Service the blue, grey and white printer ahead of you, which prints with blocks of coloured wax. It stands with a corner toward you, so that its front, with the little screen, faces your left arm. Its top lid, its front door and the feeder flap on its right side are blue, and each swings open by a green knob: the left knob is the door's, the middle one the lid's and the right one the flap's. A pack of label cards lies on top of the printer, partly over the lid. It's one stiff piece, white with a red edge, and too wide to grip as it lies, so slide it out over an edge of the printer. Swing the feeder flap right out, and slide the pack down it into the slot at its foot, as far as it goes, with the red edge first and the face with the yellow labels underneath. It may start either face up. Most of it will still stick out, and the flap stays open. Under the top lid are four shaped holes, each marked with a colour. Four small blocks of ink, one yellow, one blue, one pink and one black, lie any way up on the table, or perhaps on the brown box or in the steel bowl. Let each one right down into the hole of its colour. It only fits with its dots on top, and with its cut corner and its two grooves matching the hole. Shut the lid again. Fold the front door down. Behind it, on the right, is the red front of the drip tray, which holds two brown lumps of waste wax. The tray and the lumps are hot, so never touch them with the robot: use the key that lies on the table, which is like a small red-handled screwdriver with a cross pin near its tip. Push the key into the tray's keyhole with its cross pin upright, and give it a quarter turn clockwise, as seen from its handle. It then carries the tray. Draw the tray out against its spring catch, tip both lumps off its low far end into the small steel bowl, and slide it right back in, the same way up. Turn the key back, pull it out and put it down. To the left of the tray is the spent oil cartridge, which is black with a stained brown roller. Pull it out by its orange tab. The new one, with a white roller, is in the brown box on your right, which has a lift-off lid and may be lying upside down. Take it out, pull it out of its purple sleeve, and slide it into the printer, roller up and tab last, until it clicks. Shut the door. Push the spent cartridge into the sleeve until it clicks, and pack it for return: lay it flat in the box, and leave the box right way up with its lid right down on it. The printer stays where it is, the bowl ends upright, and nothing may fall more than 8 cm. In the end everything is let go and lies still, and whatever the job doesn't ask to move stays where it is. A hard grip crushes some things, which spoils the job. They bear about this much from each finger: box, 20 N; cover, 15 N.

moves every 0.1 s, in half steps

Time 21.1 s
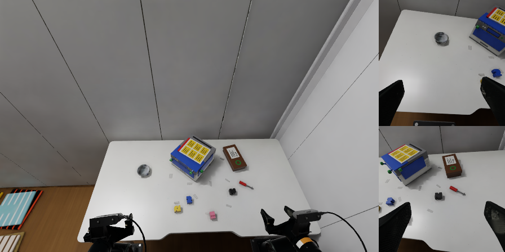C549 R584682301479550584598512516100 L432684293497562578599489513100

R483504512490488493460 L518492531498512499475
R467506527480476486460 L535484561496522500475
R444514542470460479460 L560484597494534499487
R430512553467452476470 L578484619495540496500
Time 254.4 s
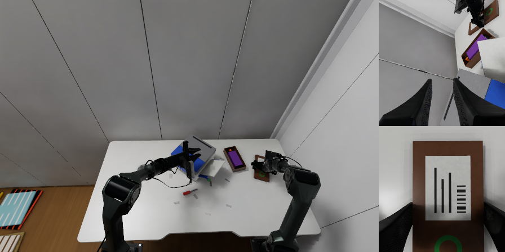C549 R616747381511591540596500472088 L515690373584519551509587452027

R501500498500500500495
R501500498500500500508
hold
hold
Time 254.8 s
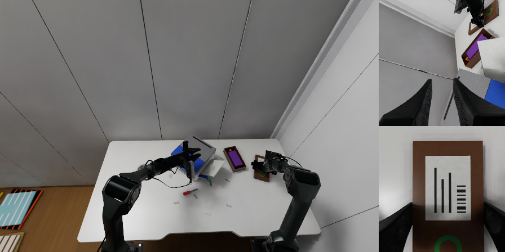C549 R616747381511591540596501472088 L515690373584519551509587452027

hold
R500470500
R500440500
R481410507500492500500
R462392519501484503500
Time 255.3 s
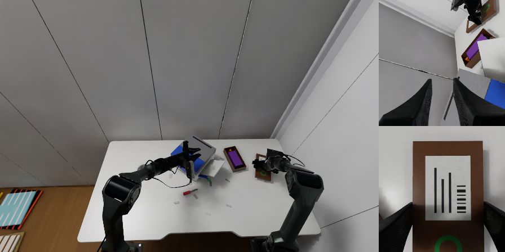C549 R615740380510592539596500473088 L515690373584519551509587452027

R424412539503466508500
R387438550504450511500
R364462552505442513500
R356472551507440514500
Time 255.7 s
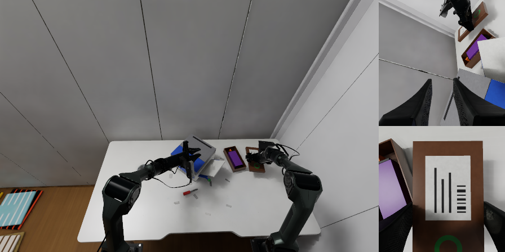C549 R599730388495591541600507499088 L515690373584519551509587452027

R353476547510440516500
R353476543513440515500
R399492529510460511500
R447510519506478505500
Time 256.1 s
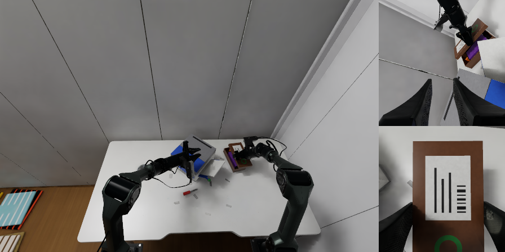C549 R578730393476588541595513527088 L515690373584519551509587452027

R480518508503492504500
R495514511
R499504511
R500498509
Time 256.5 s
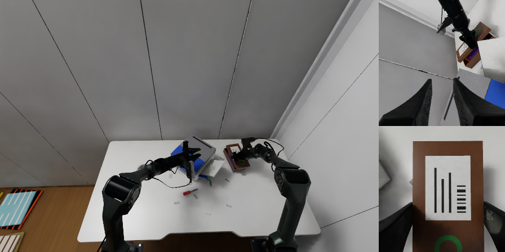C549 R577733393474588540595514529088 L515690373584519551509587452027

R499496506
R499496506
R499496506
R499496506
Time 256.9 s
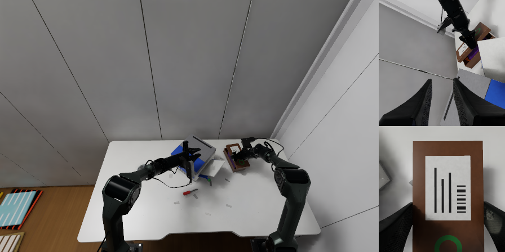C549 R577733394474588541595514529088 L515690373584519551509587452027

R500496504
R500496504
R501496503
R501496503
R501496503
R501498503
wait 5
R502508501
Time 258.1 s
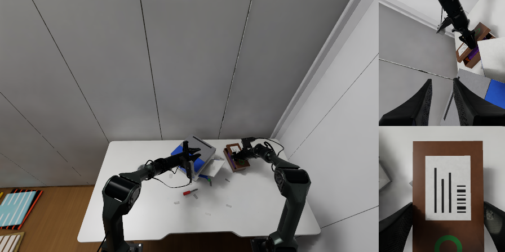C549 R577733394474587541595514529088 L515690373584519551509587452027

R503516499
R501524498
R500528496
R497524492
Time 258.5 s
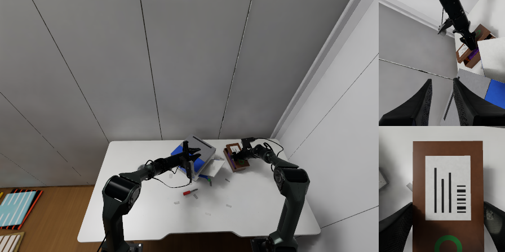C549 R577734395474587543595514529088 L515690373584519551509587452027

R497520492
R489514495
R484510497
R482508500
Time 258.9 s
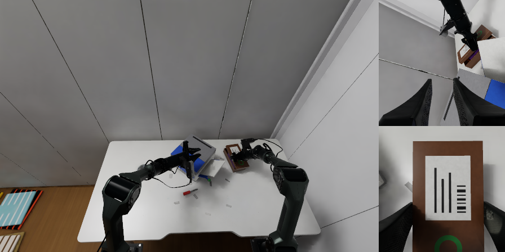C549 R577736395474587542595514529088 L515690373584519551509587452027

R480504506
R481502507499498497500
R485504504498498495500
R486506502498498490500
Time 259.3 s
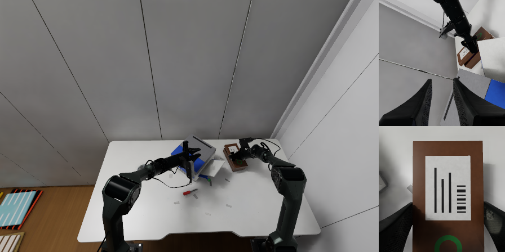C549 R575737396475587542595513528088 L515690373584519551509587452027

R484508501497500488500
R483508503497500488500
R485508504497500488500
R487508505499500488500
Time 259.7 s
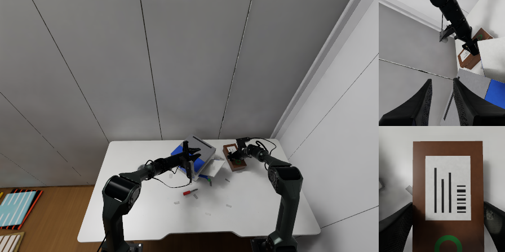C549 R573738397482589541596507528088 L515690373584519551509587452027

R488508503499498488500
R488508503499498488500
R488508503496498489500
R489510499497500492500
